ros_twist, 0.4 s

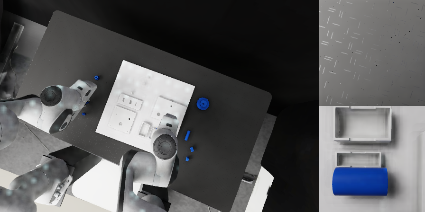R 364 -177 106, -1 0 -100, 100 0 -1, 77. L 378 226 28, 0 0 -100, 97 -25 0, 11. Camera 448 -132 910, 4 2 -100, 35 -94 0

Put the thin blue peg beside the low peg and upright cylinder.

right_twist: {linear: {x: -0.001, y: 0.018, z: -0.025}, angular: {x: 0.00, y: 0.00, z: 0.00}}
right_gripper: {position: 0.078}
left_twist: {linear: {x: 0.000, y: 0.000, z: 0.011}, angular: {x: 0.00, y: 0.00, z: 0.00}}
left_gripper: {position: 0.034}
